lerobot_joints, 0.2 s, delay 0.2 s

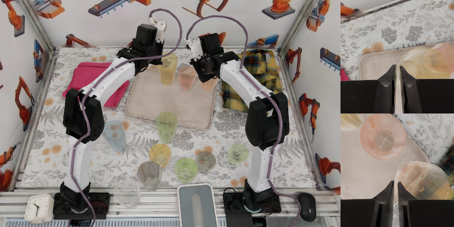R joints 20 114 98 -37 -2 -15, 472 -140 141, 55 24 -80, 54 -83 13, 5. L joints -29 125 114 -22 -6 -4, 541 32 188, 77 -31 -55, -35 -94 4, 6. Camera -166 -4 960, 49 -1 -87, 0 -100 1
{"right_j1.pos": 19.8, "right_j2.pos": 113.8, "right_j3.pos": 98.2, "right_j4.pos": -36.9, "right_j5.pos": -2.1, "right_j6.pos": -15.1, "right_grip.pos": 5, "left_j1.pos": -28.6, "left_j2.pos": 124.6, "left_j3.pos": 113.6, "left_j4.pos": -22.4, "left_j5.pos": -5.6, "left_j6.pos": -4.3, "left_grip.pos": 6}

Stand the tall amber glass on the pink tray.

{"right_j1.pos": 18.0, "right_j2.pos": 119.3, "right_j3.pos": 100.2, "right_j4.pos": -35.2, "right_j5.pos": -6.6, "right_j6.pos": -18.6, "right_grip.pos": 0, "left_j1.pos": -27.9, "left_j2.pos": 131.1, "left_j3.pos": 120.4, "left_j4.pos": -24.2, "left_j5.pos": -7.0, "left_j6.pos": -6.0, "left_grip.pos": 0}
